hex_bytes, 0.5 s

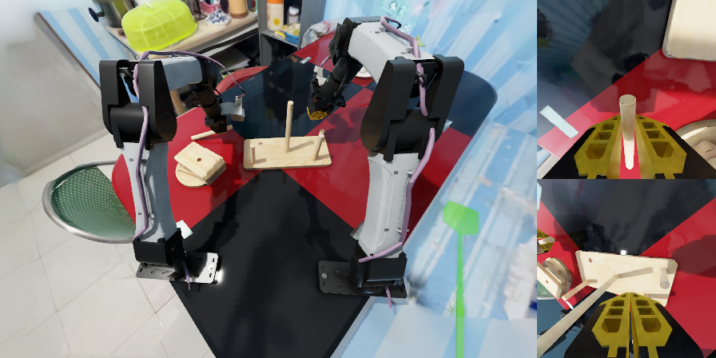R 131 420 493, -35 94 6, 93 35 8, 0. L -185 509 538, 11 99 11, 16 9 -98, 14. Camera 552, -2 85 52, 100 3 0

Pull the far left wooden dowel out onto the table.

800800800800800800FFF7BD80989A79A723850FFF
